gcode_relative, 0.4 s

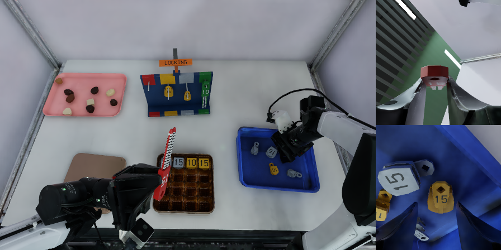R 319 -366 21, 15 13 -98, 58 -81 -2, 45. L 132 26 356, -15 -92 35, 63 -36 -69, 26. Camera 27 -23 737, 49 1 -87, 1 -100 0

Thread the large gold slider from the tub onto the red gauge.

T1 G91 G1 X-0.2 Y0.5 Z0.0 A0.0 B0.0 C0.0 S45.3
T2 G91 G1 X0.0 Y0.0 Z0.0 A0.0 B0.0 C0.0 S0.0
